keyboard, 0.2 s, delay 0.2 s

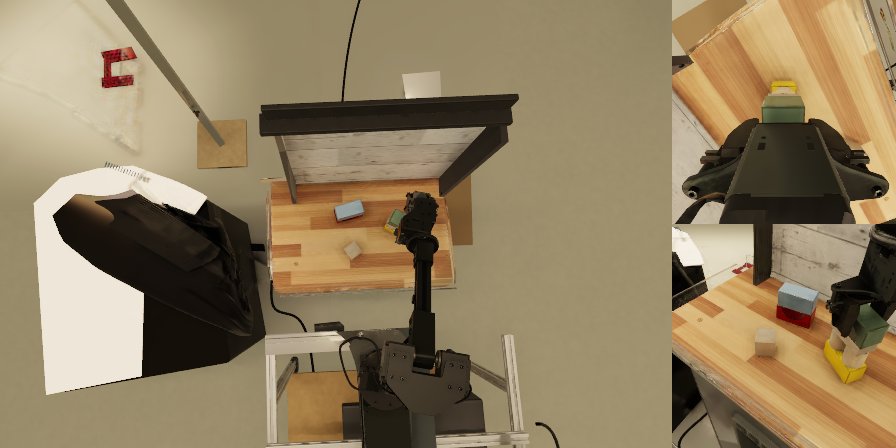R 142 815 132, 0 100 0, -45 0 -89, 40. Camera 910, 0 99 16, 100 0 0

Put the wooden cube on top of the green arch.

> r12 w1 i1 e1 z12
